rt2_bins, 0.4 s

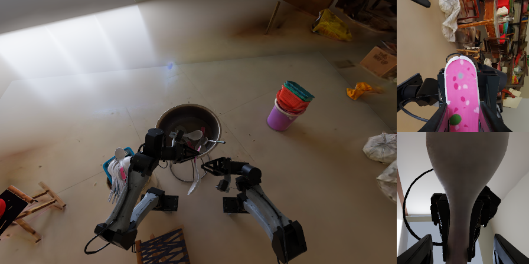R 104 -18 698, -5 97 25, -16 -26 95, 52. L 151 30 711, 12 -96 -27, -12 -28 95, 26. Camera -133 8 1352, 52 2 -85, 3 -100 0

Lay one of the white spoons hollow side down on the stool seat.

0 127 128 127 127 128 129 121 128 128 128 128 129 128 255
